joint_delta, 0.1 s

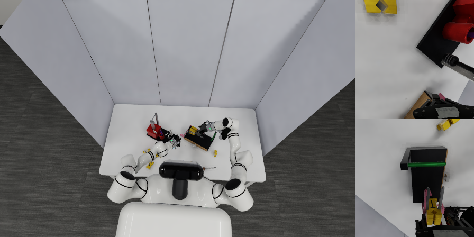R joints 50 105 -84 -48 56 73 124, 476 -109 171, 24 47 -85, -89 46 0, 51. L joints -38 -118 131 61 -9 -36 -167, 444 24 61, 57 -30 -77, 82 30 49, 0. Camera -151 -2 1458, 48 3 -88, 7 -100 0

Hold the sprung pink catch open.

R500500500500500500500501
